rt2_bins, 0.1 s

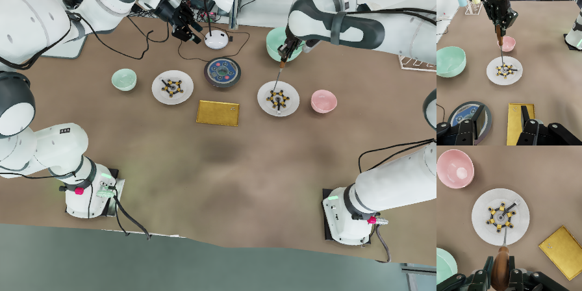R 483 -217 315, 3 1 -100, -76 65 -1, 24. L 447 113 421, 2 -71 -71, -100 -2 0, 49. Camera -230 -12 1044, 40 3 -92, 9 -100 1

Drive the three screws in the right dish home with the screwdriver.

0 129 130 128 128 127 131 255 128 128 128 128 128 128 116
